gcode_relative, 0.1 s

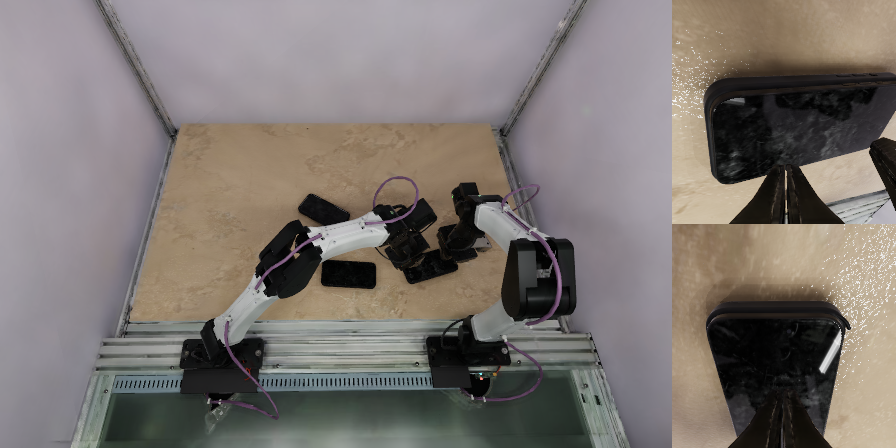R 242 -279 49, -3 10 -99, -96 -27 0, 0. L 226 -195 55, -5 -46 -89, 42 -81 40, 0. Camera -172 34 970, 49 -1 -87, -1 -100 1

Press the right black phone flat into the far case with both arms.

T1 G91 G1 X1.0 Y0.2 Z-4.7 A0.0 B-0.2 C0.1 S0.0
T2 G91 G1 X-0.2 Y0.6 Z-4.7
